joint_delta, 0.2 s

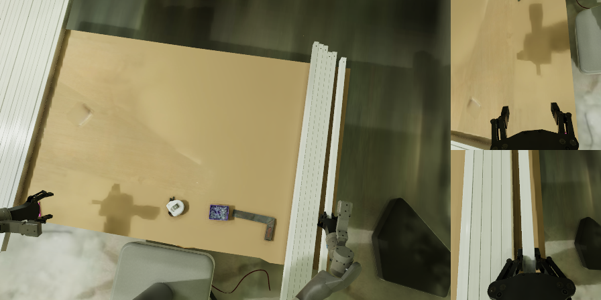R joints 17 47 11 -50 2 38 47, 479 -615 59, 58 1 -81, 3 -100 0, 18. L joints -30 107 58 -118 -26 -10 -34, 333 328 183, 38 -47 -80, -91 -3 -42, 71. Camera 360 -260 1466, 20 4 -98, 18 -98 0

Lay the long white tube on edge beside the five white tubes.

R512494496526498478494482 L500500500500500500500501
